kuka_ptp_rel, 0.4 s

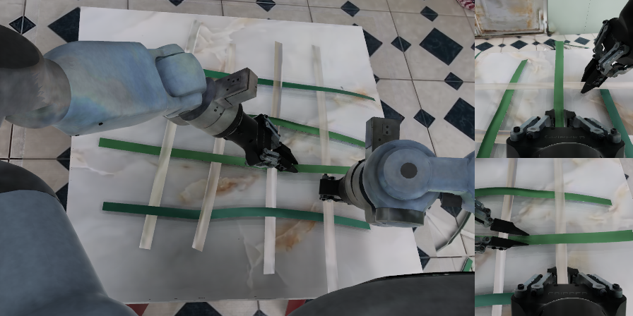R joints 8 42 -72 118 129 2 72, 401 -157 18, 36 -5 -93, -15 -99 0, 17. L joints -18 -66 88 -69 -60 -7 39, 459 -104 22, -14 -77 -62, -99 17 1, 15. Camera -2 207 862, 48 -21 -85, -10 -98 19

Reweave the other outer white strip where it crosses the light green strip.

R: PTP_REL {A1 -0.29, A2 2.51, A3 0.93, A4 -1.08, A5 1.34, A6 2.39, A7 2.07}
R: GRIP(0.5)
L: GRIP(0.0)
